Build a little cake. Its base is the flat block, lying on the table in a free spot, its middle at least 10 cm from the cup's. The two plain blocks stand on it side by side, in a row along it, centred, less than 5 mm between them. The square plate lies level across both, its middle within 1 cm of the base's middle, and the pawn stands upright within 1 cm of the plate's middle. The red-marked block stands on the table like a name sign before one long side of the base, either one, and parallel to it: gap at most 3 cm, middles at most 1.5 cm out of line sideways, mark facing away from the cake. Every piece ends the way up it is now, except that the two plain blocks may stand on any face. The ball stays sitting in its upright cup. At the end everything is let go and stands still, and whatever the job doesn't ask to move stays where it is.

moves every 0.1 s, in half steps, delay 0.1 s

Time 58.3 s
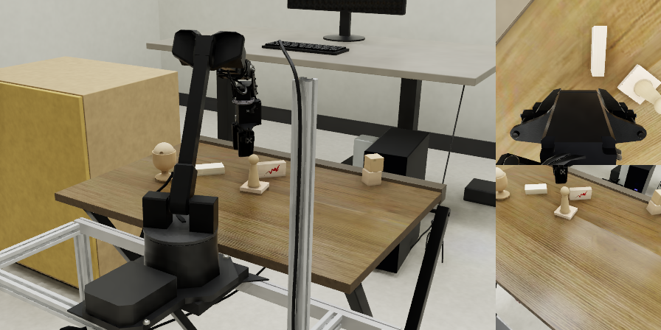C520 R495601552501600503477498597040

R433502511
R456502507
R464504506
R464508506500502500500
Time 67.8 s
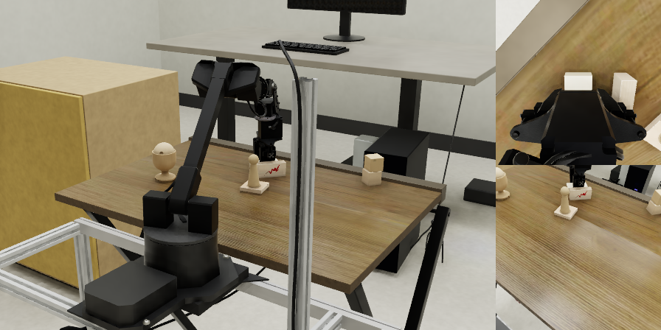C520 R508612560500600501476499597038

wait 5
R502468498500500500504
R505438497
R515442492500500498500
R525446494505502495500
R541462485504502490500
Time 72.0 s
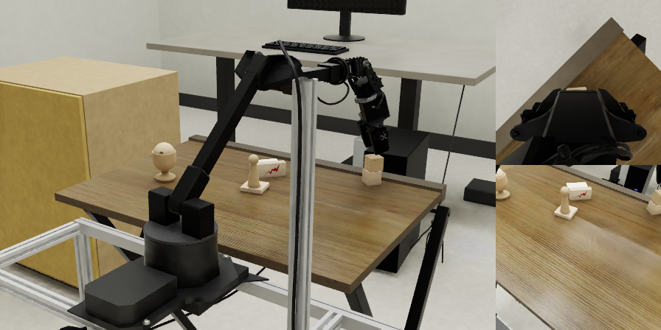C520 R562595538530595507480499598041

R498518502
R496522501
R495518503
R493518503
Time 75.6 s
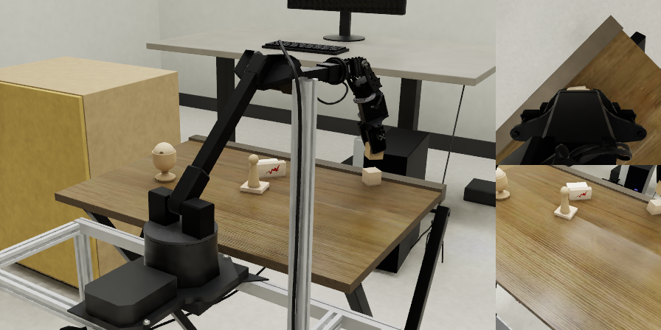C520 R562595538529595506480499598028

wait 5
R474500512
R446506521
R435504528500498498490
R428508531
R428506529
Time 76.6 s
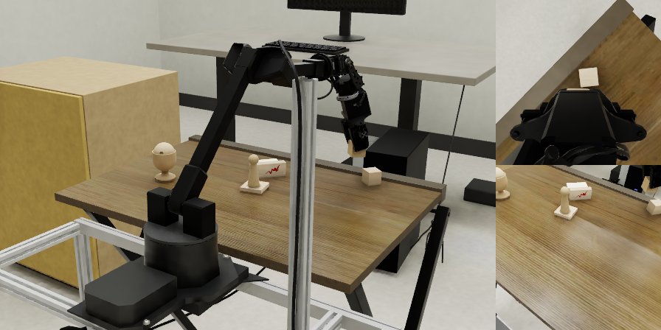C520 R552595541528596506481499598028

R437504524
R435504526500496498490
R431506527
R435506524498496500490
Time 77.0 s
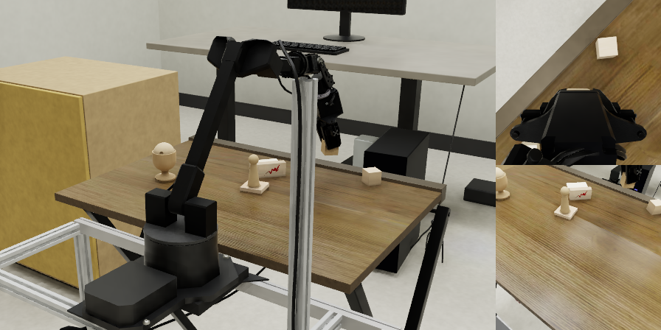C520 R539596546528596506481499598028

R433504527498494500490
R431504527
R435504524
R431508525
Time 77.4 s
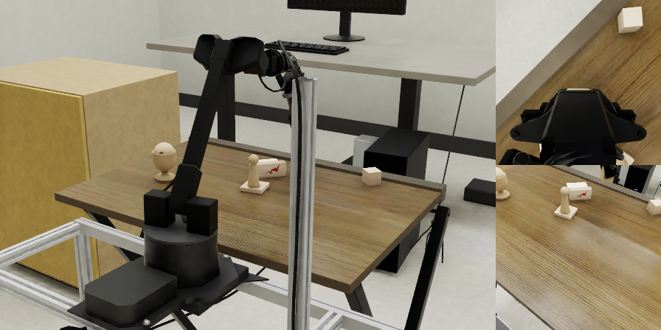C520 R527596552528596509479497598027

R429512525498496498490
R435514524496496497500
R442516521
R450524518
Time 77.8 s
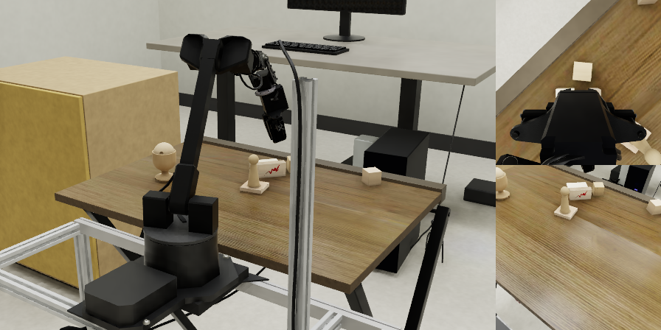C520 R514596556528596509477498597017

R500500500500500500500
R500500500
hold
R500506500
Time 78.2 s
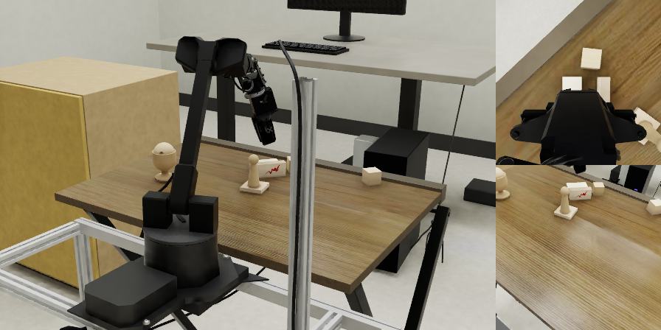C520 R510597558528596508476499597017

R502504498
R502504498498502500524
R502504498500502500524
R502504500500502500514
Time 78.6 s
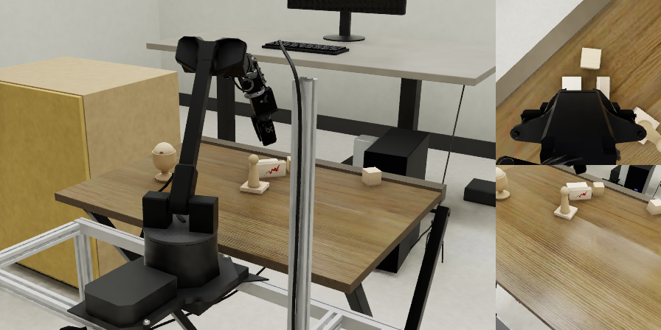C520 R510597558528596508476499597033

R502504498
hold
hold
hold
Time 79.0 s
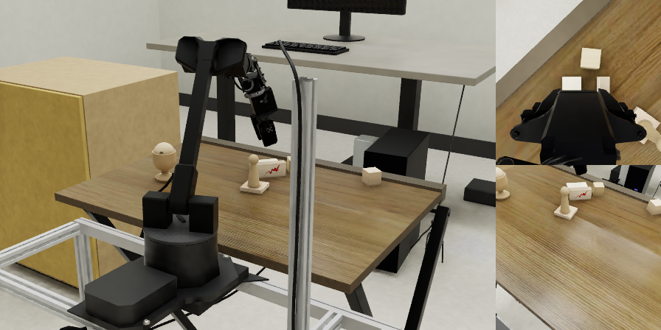C520 R510597558528596508477499597041

R521510495496504512500
R544520491492506525500
R558524491491510529500
R565528488493514527500
R552528490496510524500
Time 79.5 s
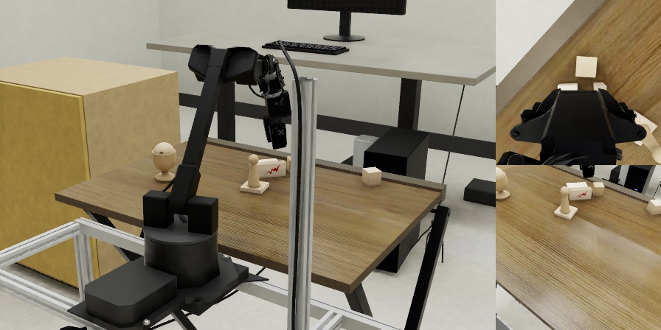C520 R516600557513599504482499598041

R540524492497508520500
R525516496498504512500
R518518501
R516518503502500500500
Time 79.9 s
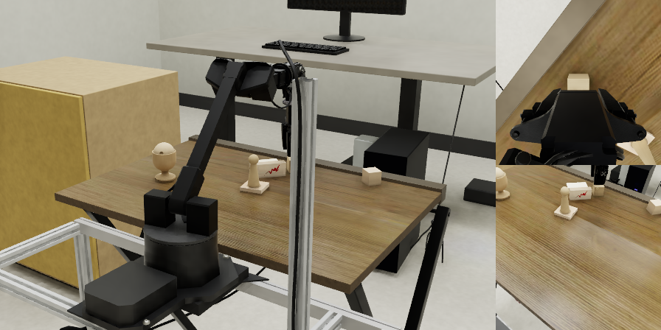C520 R522603556502600502487498599041

R512516500
R509516497
R505518497
R505520497
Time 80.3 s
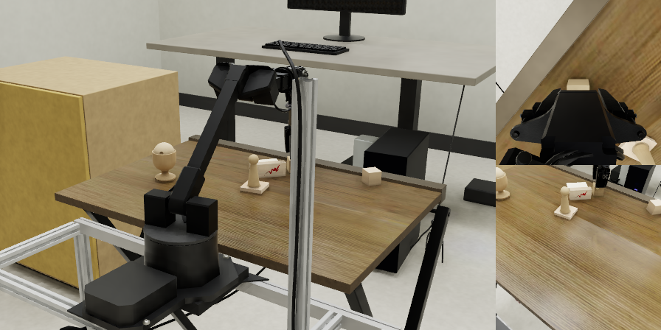C520 R524605556502600502487498599041

R503520496
R503520496497498504500
R503518494
R503512496
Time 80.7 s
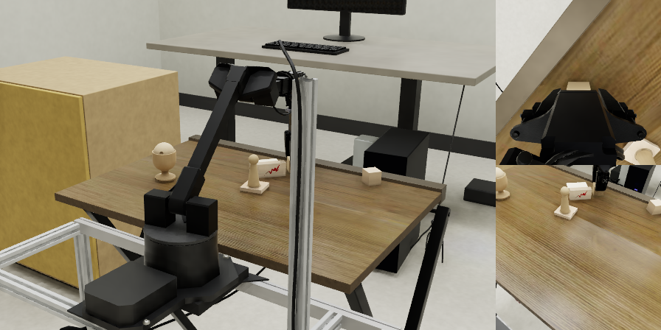C520 R524608556502600502487499599041

R503504496
R502504498
R502504498
R502504498
hold
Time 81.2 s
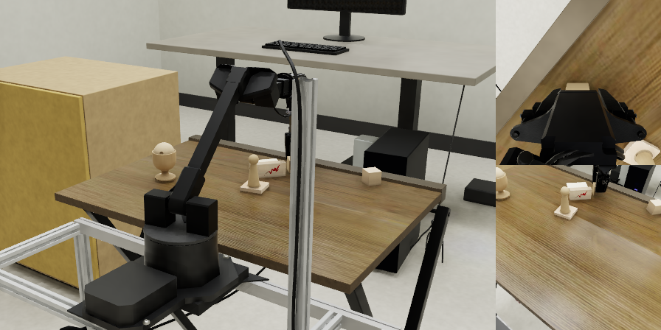C520 R524609556501600501486499599041

hold
hold
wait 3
R500500500500500500476
R500500500500500500476
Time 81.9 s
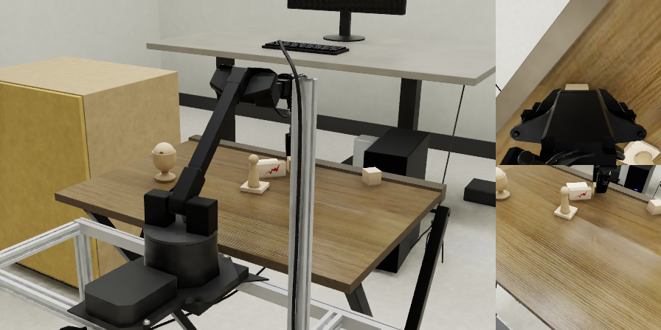C520 R524609556501600501486499599036

R500500500500500500486
R500500500500500500490
R500500500500500500490
R500500500500500500490
R500466500
R500432498
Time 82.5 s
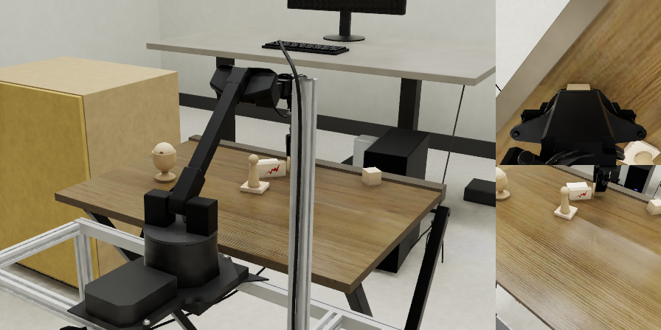C520 R524609556501600501486499599027

R502446500
R501472504
R500490502
R500492500
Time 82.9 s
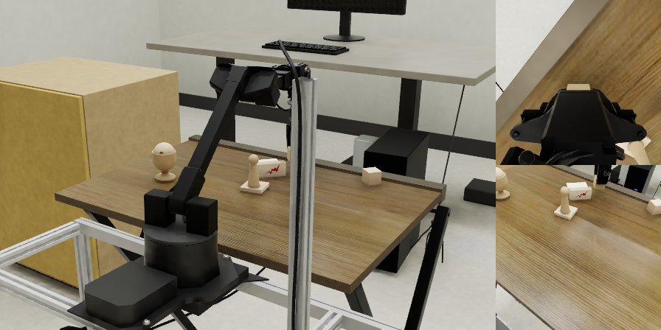C520 R524603556501600501486500599027

R500492500
R500492502
R500492500
R500494502
hold
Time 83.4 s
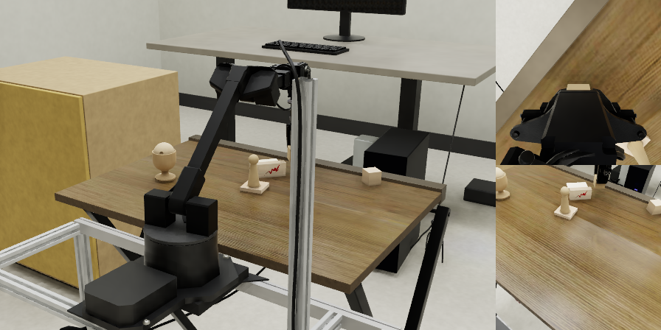C520 R524603556501600501486499599027

hold
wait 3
R496488499
R494476501500496500490
R489478502500498500490
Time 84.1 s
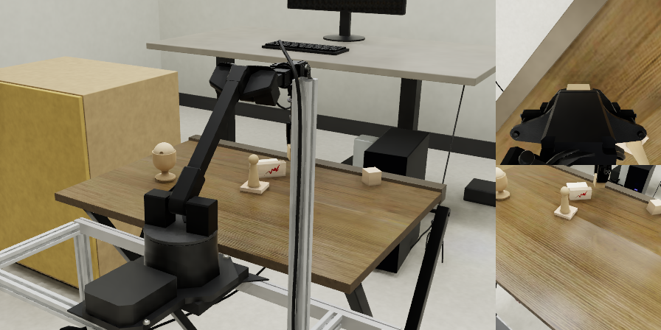C520 R524601555500600500486500599027

R485488504
R479492505500498498490
R474494510501496496490
R447500515503494496490
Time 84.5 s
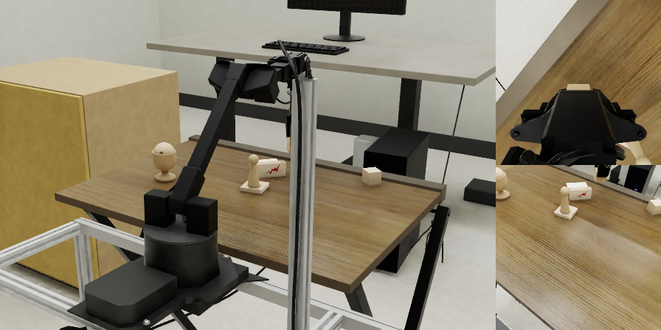C520 R523598556501600501485499599027

R429510514500492498490
R445506511498492498490
R454506511500492498490
R458514509500494498490
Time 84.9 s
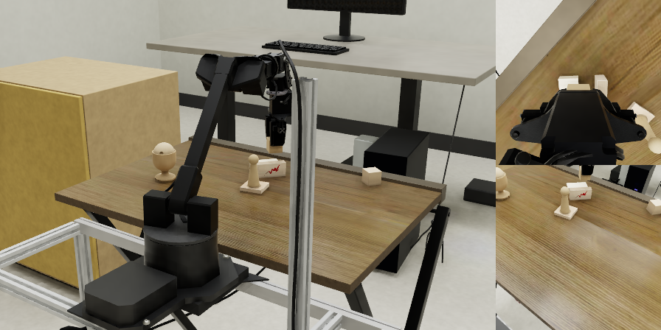C520 R513599558500600501480499598027

R460516508
R468510507
R477512504498496498490
R484518501
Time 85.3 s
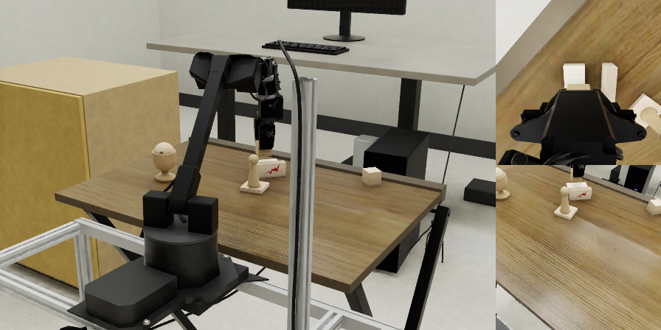C520 R508601559500600501478499598027

R486520502
R488514500
R489514502
R492518501
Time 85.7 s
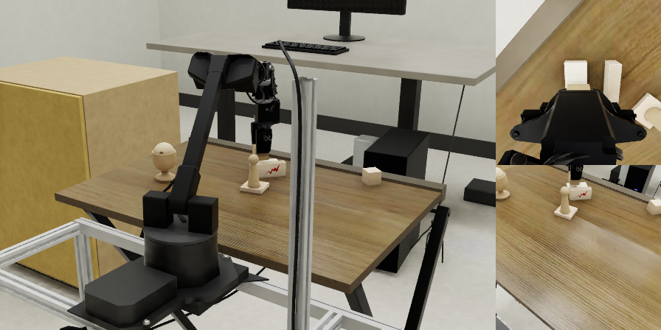C520 R506603559500600501478499598027

R494520501
R492522501
R494516499
R494510499
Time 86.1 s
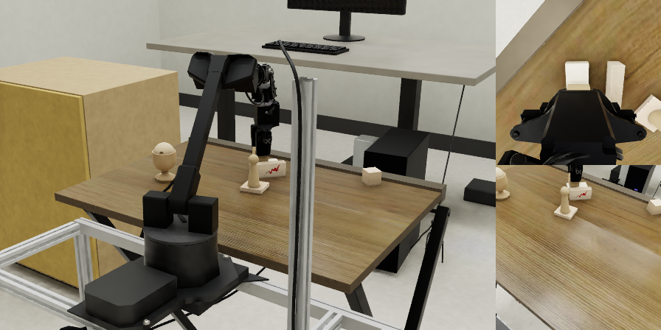C520 R506604559501600502478498598027

R494508501
R494508501
R494508501
R494506501
R494506499
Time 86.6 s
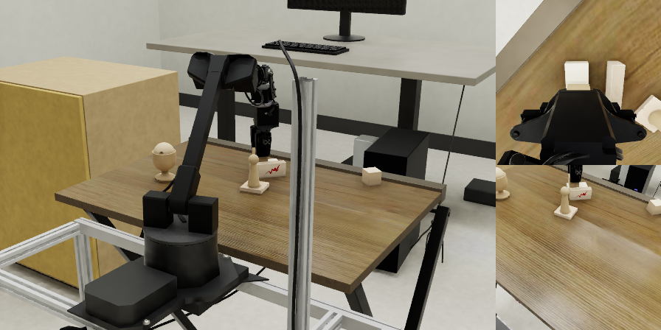C520 R506605559501600502478499598027

R496506499
hold
hold
hold
R498502500498498500515
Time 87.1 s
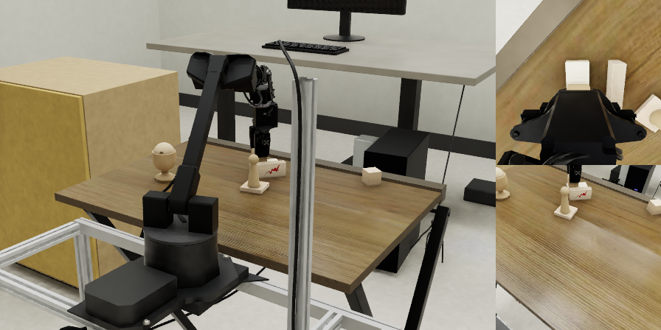C520 R506605559502600502478499597027

R500502500500498500515
R498502500500500502510
R502496500
R504494501
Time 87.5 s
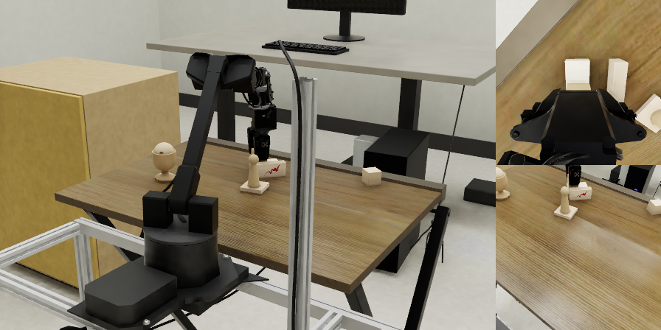C520 R505606559502600501477500597041

R504498501
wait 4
R504476499
R511454496
R515458494
R519468495
R543476487503502496500
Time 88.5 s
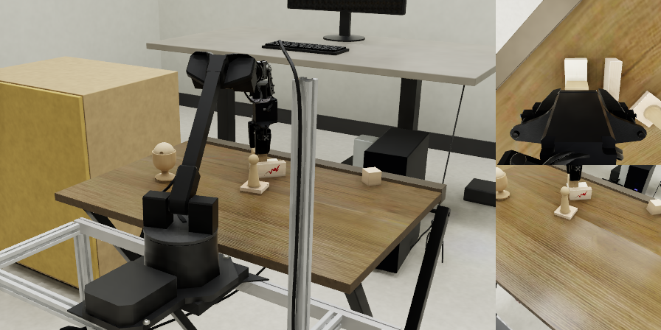C520 R506602559502600500477500597041

R562480480503500494500
R573484474503500494500
R582488469501502492500
R570494471501502494500
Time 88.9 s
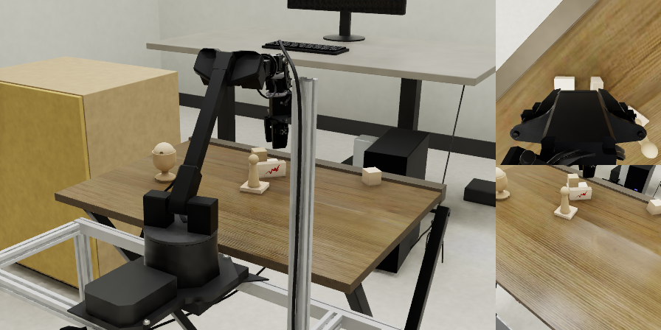C520 R516599555503600501476500597041

R568494471501500494500
R570498467499500494500
R568498469501502494500
R572496469501500492500
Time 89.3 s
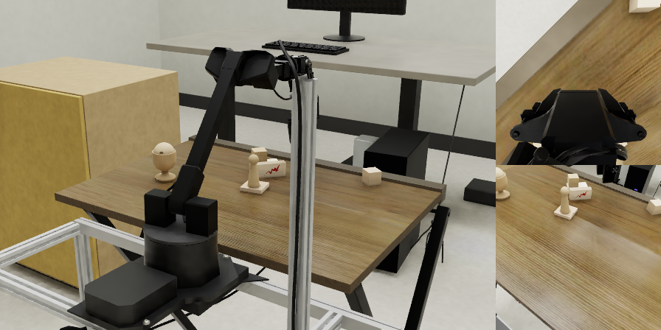C520 R528599550506600501475500597041

R576492470501500492500
R576492472503500492500
R578496472503500492500
R578500470501500492500
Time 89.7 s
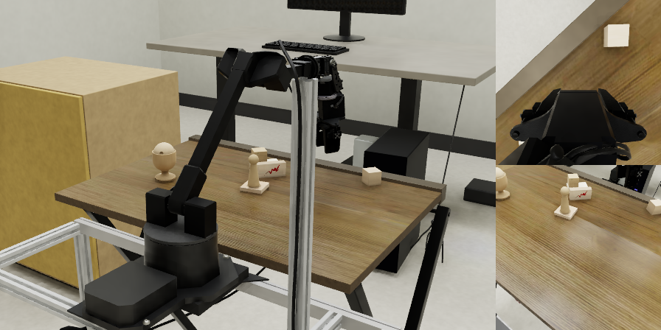C520 R541598545509600503473500596041

R576502470499500492500
R568504469499502494500
R555508473499502496500
R547508475
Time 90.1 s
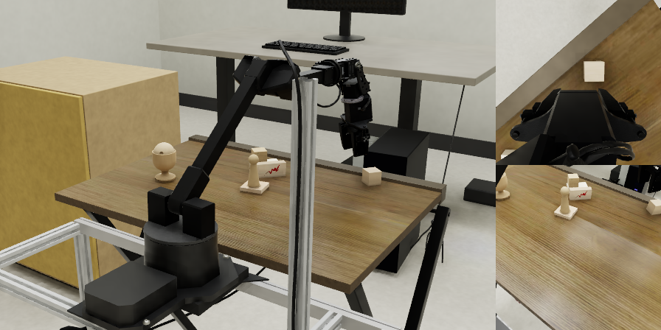C520 R553598541513599505472499596041

R538506480499500496500
R527502486
R522504491
R521506495503500496500
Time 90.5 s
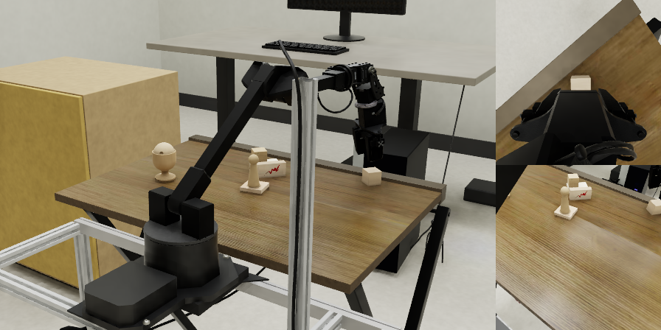C520 R559599539515599505472500596041

R517508495
R510508491
R507512493
R505514495498502500500
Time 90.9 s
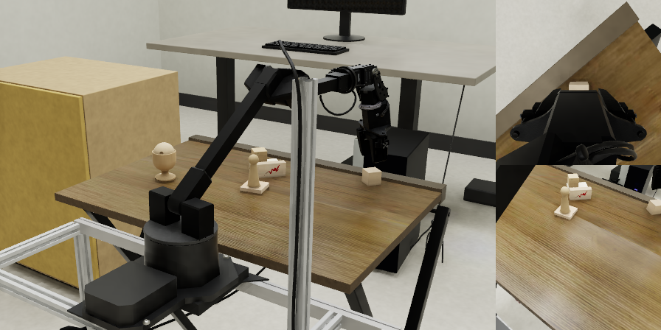C520 R561600538516599506472499596041

R503514492
R503510492
R503506494
R505502495
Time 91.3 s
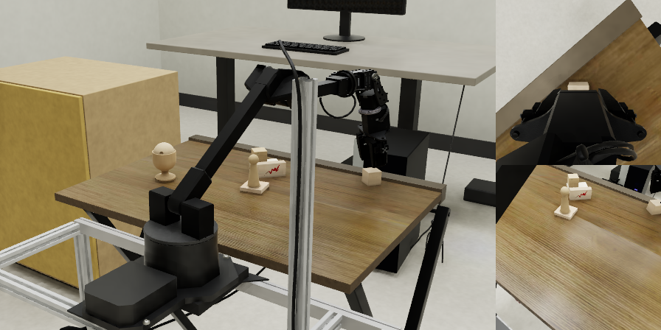C520 R561602538515599505472499596041

R505500497
R505502495
R505500495
R505498497
R503502496
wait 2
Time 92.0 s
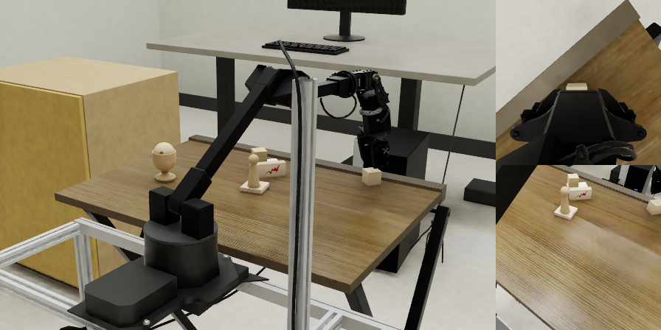C520 R561603538516599505472500596041

hold
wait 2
R500510500
R498520502
R498522500
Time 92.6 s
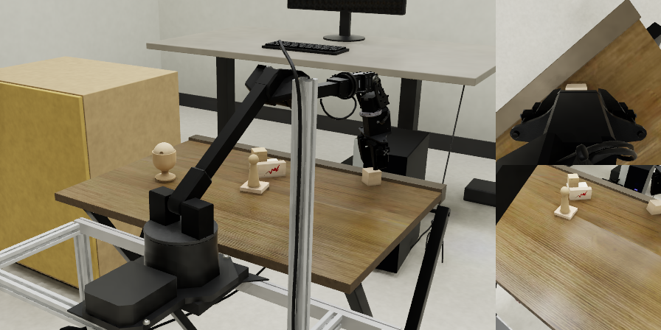C520 R561604538516599505472500596041

R498518500
R498518500500502502500
R498520500
R498520502
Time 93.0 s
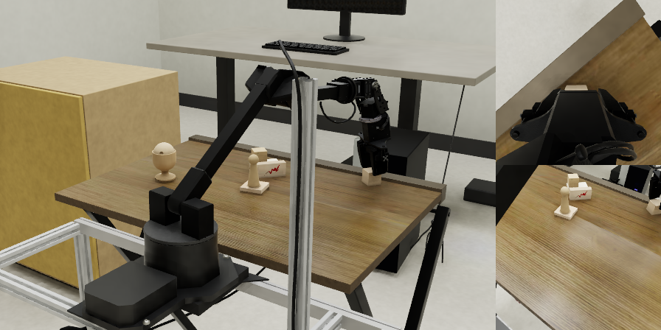C520 R561607538516599505472500596041

R498518500
R498514500
R498508500
R498504502
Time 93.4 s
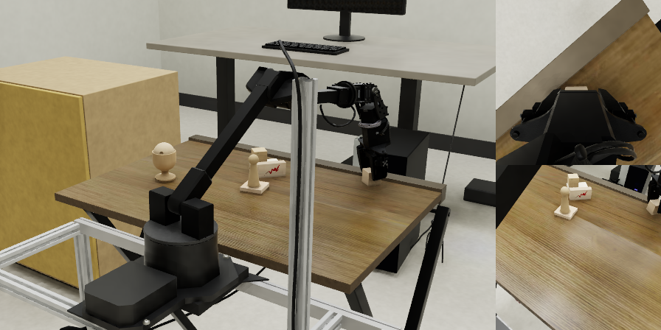C520 R561609538516599505472500596041

hold
R498504500
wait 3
R498502502500500502476
R500500502500500502476
R500500502502500500486
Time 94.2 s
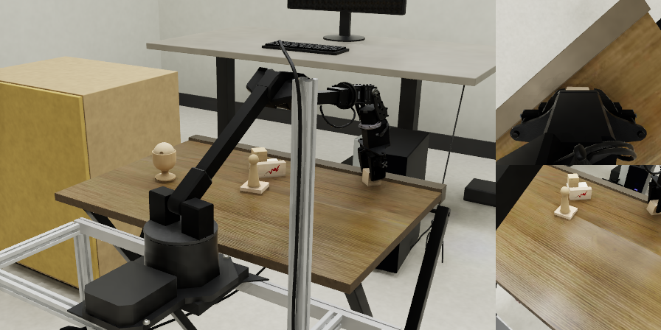C520 R561610537516599504473500596029

R500502500502500500490
R500498500500500502490
R500498500500500500490
R500454500
R498408498
R502430500
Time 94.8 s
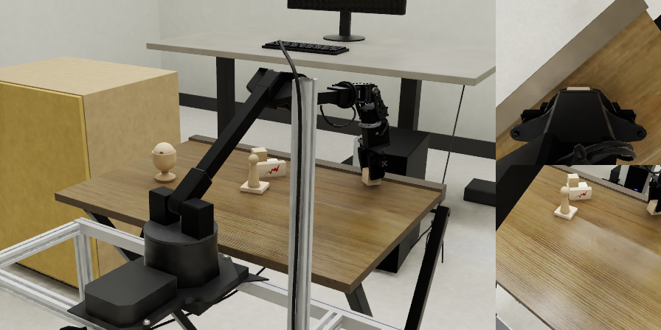C520 R561607537514599502473502596027

R503462505507498495490
R500490500
R500492500
R500496500
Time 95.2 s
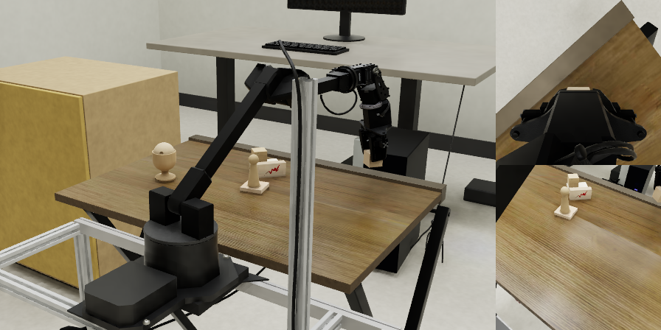C520 R561600537515599504474500597027

R500494500
R500496502
hold
R502496500
R500496500
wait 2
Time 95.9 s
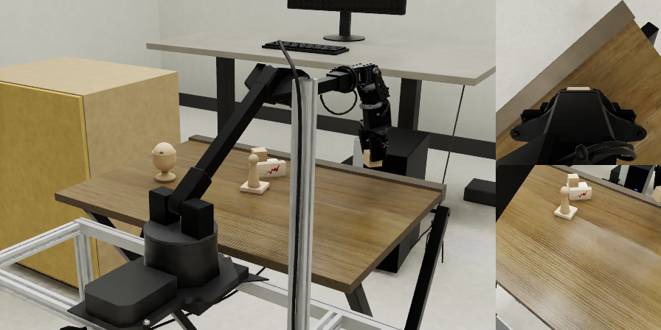C520 R561599537515599505473500596027

hold
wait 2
R473502514
R448500530500502498490
R437496538
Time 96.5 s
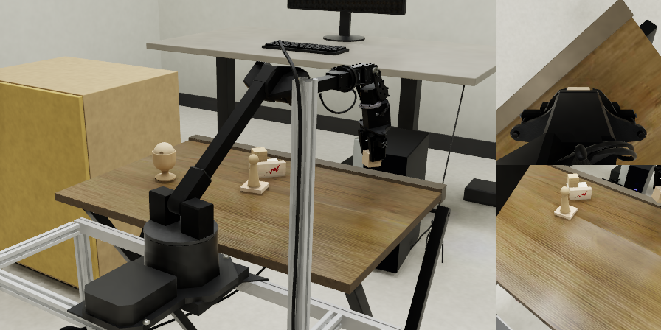C520 R560600537515599504475500597027

R426494544
R426496544
R438496534500498498490
R438496534
